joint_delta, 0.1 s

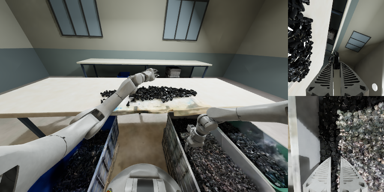R joints 50 -66 -142 -101 127 -39 -30, 371 -354 -243, 0 0 -100, 6 -100 0, 31. L joints 2 15 40 -86 -149 -18 24, 818 -93 250, 84 -54 -7, 26 29 92, 23. Base. Camera 38 23 463, 85 0 -52, 2 -100 3

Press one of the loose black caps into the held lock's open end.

R499501500500498501501501 L500500500500500500500477 B500500500
